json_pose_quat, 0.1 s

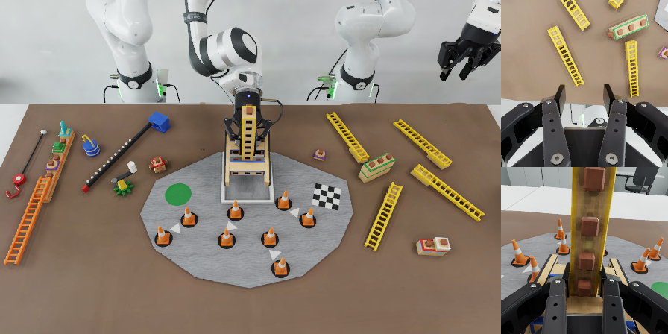R 448 -12 134, 95 -1 -31, 0 -100 6, 33. L 353 504 316, -1 0 -100, 7 -100 0, 50. Camera 1055 -45 890, -59 4 -81, 3 100 3
{"right": {"position": [0.448, -0.012, 0.134], "rotation": [0.023, 0.810, 0.019, 0.585], "gripper": 0.033}, "left": {"position": [0.353, 0.504, 0.316], "rotation": [0.001, 0.999, 0.036, -0.003], "gripper": 0.050}}

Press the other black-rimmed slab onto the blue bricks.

{"right": {"position": [0.456, -0.011, 0.108], "rotation": [0.019, 0.808, 0.023, 0.589], "gripper": 0.000}, "left": {"position": [0.353, 0.505, 0.316]}}
